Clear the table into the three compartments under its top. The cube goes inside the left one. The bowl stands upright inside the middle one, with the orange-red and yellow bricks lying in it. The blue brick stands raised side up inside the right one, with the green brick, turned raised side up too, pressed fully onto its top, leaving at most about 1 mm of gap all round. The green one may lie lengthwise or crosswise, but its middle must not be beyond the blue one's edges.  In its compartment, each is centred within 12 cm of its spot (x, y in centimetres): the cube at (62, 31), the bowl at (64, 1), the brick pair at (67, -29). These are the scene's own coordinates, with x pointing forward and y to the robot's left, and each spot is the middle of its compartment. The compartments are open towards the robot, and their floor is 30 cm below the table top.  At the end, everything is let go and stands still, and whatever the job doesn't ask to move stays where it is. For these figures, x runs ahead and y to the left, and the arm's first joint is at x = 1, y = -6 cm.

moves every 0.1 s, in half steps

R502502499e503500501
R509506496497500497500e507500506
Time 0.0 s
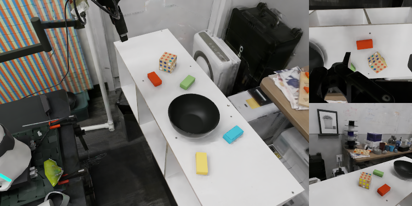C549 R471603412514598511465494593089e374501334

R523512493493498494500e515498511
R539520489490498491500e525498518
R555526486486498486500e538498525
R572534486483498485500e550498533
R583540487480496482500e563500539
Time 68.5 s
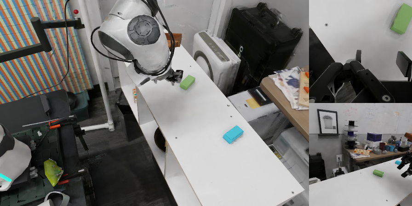C549 R508644402519587546596493473060e412511357

R593528557531546496500
R576526544520534496500
R569528541517530495500
R563526537516528496500e524546568
R561524538517528495500e519546568
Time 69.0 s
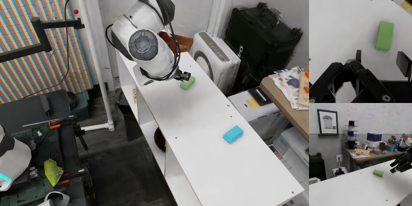C549 R518645409531579554588497453060e416515365

R554524532514524497500
R550524527509520496500
R544524523507518495500
R541522520507516495500
R537522517507516495500
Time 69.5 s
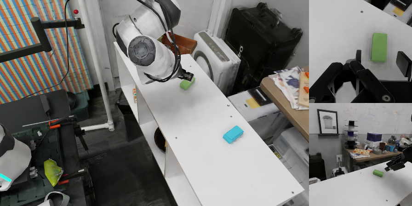C549 R523646413538574556583499445060e417519370

R537522517505516496500e508534546
R535522518506514498500e506534547
R532522515503512497500
R527522513501510497500
R523520508499508498500
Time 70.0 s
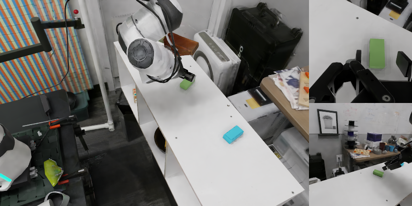C549 R526646415541571557581501441060e418521373

R519518505499506498500
R519516503
R519516503
R515516505
R510514504
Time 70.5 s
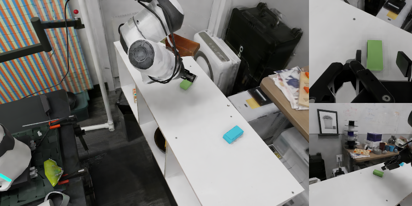C549 R528648415543571556579500439060e418522375

R506510504
R503504501
hold
R499494498
R497494499
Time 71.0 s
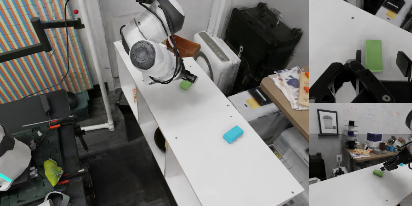C549 R529649416543571555579499439060e419524377

R497494499
R496496500
R496496500
R496496500
R496496500
R496496500
R500518506
R506536508
R509550511
R512554508
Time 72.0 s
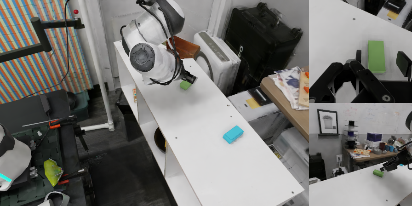C549 R528651417543570556578501438060e419525378

R516556508
R521552509
R523548510e519544536
R523542508e515542533
R522540506
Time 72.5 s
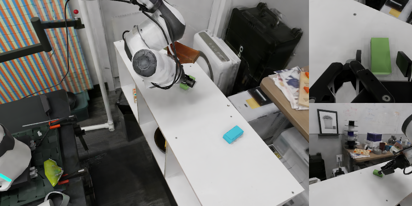C549 R529657419543571556578502438060e421530382

R521538504
R519536505
R519532505
R517528504
R516522502
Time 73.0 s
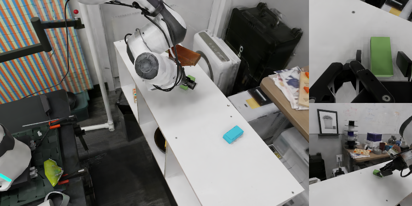C549 R530660420543571556578502438060e422533384

R513518501
R511516500
R510516498
R510516498
R510516498
R508512499
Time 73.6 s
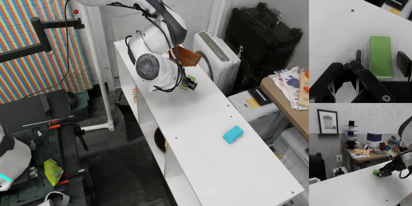C549 R531662420543571556579500438060e423534385

R506506498
R504502498
R504496498
R502494499
R500496500
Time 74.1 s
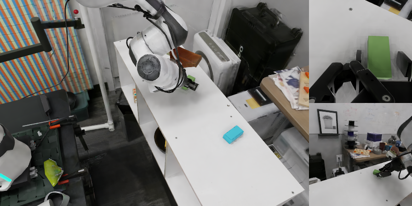C549 R532663420543571555579499439060e423535386

hold
R496498500
R496498500
R496498500
R496498500
R496498500
R496498500501502502460
R496498500501502502460
R496498500501502502460
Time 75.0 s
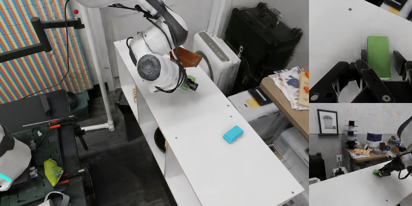C549 R532663420543571555579499439042e423535386

R496498500501502502460
R496498500501502502463
R496498500501502502468
R496498502501500502468
R498498501501500502468
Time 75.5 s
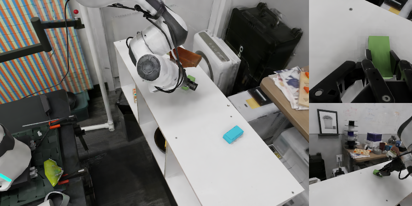C549 R532662420543571555579500439032e423535386

hold
hold
hold
hold
R495482493488492507490
R492464486478484515490
